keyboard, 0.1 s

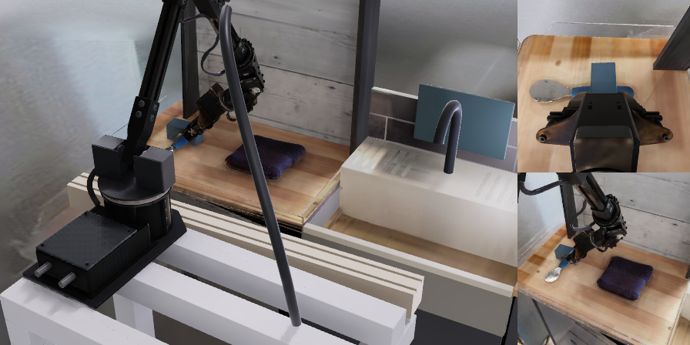R -112 679 1248, -65 70 29, 42 1 91, 30. Camera 708, 0 53 85, 100 0 0

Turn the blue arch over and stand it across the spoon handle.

> z13
